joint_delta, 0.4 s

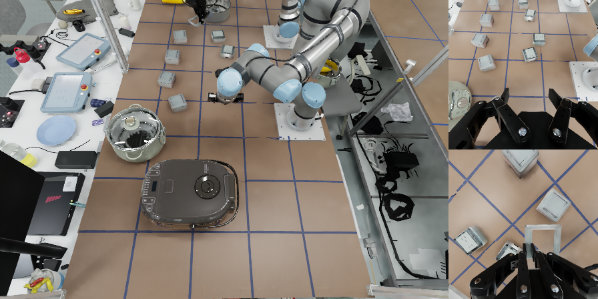R joints 82 -76 104 -120 -89 -54, 567 -316 135, 0 0 -100, 72 -69 0, 15. L joints -47 -87 -105 -99 68 137, 426 452 256, 0 -50 -87, -100 -1 0, 88. Camera 469 1124 1033, -4 -48 -87, -100 0 5

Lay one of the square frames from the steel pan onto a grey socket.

R679550458492498473485
